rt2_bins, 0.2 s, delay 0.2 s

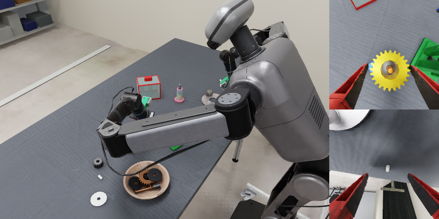R 172 -474 47, -39 -16 -91, 36 -93 0, 89. L 446 73 87, 12 -49 -86, -97 -22 -1, 88. Camera -140 808 906, 42 -66 -63, -84 -54 0

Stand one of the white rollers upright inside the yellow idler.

0 128 128 128 128 128 128 1 127 129 138 128 128 128 3
